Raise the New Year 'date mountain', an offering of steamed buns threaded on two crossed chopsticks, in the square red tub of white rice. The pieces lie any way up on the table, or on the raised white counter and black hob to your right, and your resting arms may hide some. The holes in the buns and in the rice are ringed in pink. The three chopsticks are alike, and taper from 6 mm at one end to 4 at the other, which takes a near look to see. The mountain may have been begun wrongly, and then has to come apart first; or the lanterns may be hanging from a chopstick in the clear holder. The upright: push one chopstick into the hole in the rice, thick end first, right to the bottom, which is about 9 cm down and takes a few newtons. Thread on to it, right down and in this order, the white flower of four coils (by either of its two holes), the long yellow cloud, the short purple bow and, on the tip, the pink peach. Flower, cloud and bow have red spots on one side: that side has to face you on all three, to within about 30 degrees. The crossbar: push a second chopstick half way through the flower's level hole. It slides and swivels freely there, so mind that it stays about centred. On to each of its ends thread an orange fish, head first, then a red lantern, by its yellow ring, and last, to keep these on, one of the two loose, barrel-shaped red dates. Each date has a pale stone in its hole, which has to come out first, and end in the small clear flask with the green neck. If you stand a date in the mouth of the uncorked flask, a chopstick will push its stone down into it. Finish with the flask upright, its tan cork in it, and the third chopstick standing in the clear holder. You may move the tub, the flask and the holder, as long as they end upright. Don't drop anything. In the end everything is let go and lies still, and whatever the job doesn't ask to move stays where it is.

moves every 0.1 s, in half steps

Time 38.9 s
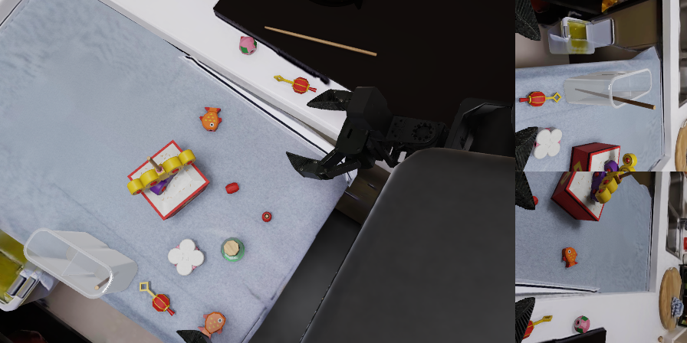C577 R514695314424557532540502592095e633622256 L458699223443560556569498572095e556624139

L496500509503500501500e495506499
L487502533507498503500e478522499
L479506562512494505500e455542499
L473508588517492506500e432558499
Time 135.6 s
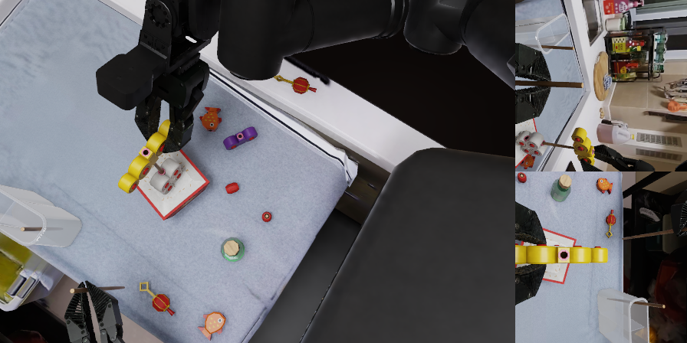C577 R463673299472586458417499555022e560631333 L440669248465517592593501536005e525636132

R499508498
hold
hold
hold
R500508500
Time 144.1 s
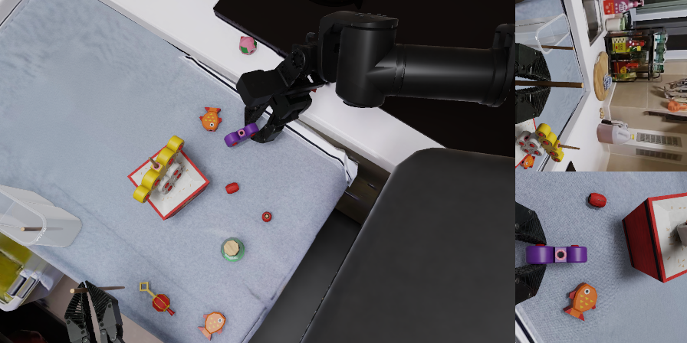C577 R498725321455587478456500590022e602642312 L440669248465517592593501536005e525636132

R487390494501492502490
R482378490501488502490
R471370490502486503490
R465370488502486503490
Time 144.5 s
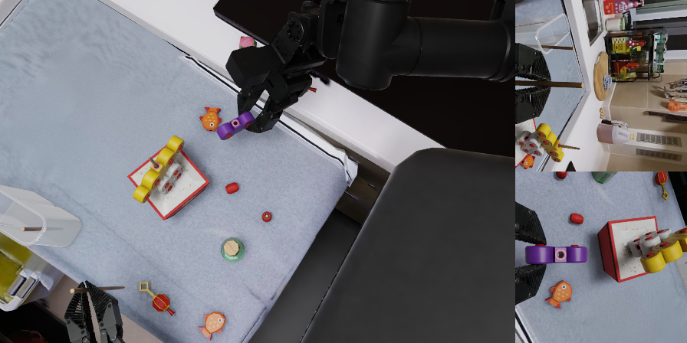C577 R495702319457587474450501586022e601637320 L440669248465517592593501536005e525636132

R458374483502484503490
R451376476502482503490
R439382471503480505490
R431388466503478505490
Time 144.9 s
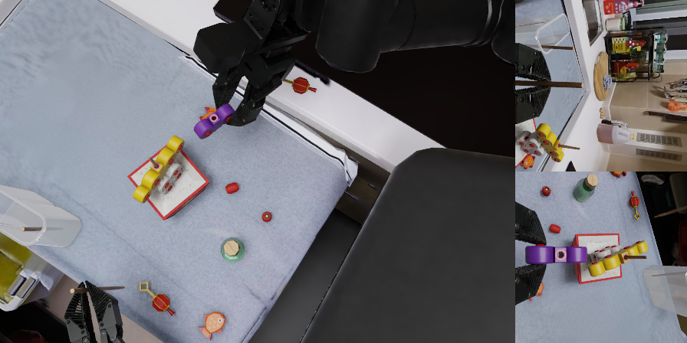C577 R487679313461587469440501580022e588633330 L440669248465517592593501536005e525636132

R424406462502476503490
R417420459503474505490
R418444456502472503490
R419460453502472503490
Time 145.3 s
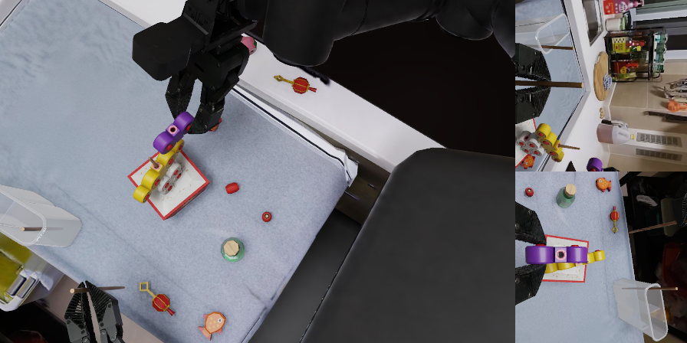C577 R472667304466586463426500567022e569628337 L440669248465517592593501536005e525636132

R433480461501474502490
R445492470501474502490
R469512483501484502490
R486522492500494500490
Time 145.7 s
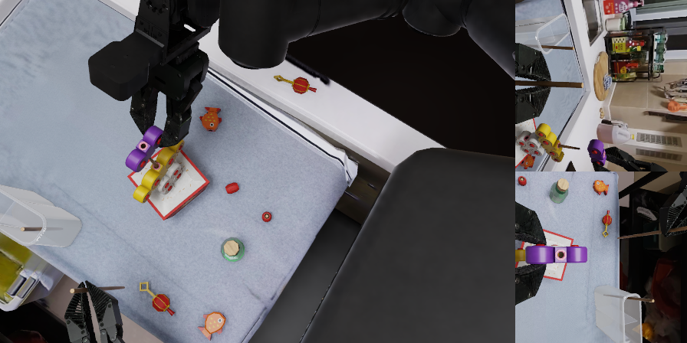C577 R463666299471586459417498556022e559626337 L440669248465517592593501536005e525636132

R498524497
R501522497
R501512497
R501506497
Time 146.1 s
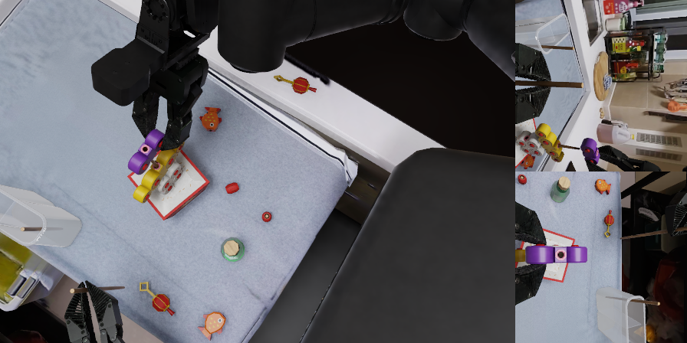C577 R463670299471586459417499555022e559627336 L440669248465517592593501536005e525636132

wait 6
R498502497
R497506495
R500508496
R502510499
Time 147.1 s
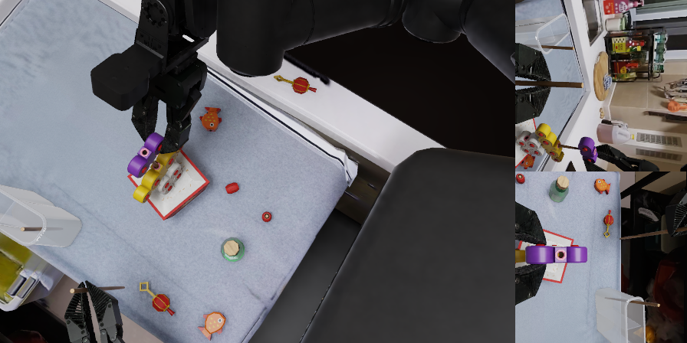C577 R463671298471586458417499555022e559628336 L440669248465517592593501536005e525636132

R500508500
R500506500
R500506500
R500506500
